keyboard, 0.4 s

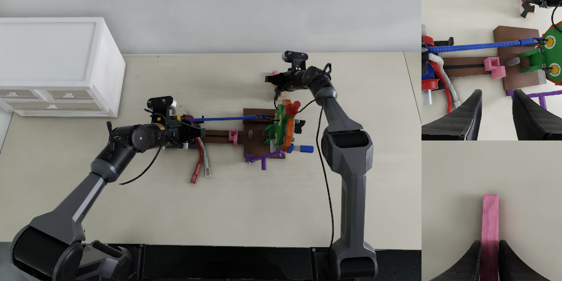R 199 965 603, -32 82 47, 94 33 6, 13. L -81 769 341, 51 75 43, 86 -47 -20, 25. Camera 989, -4 93 37, 100 4 0

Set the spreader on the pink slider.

R> d3 r25 s1 x13
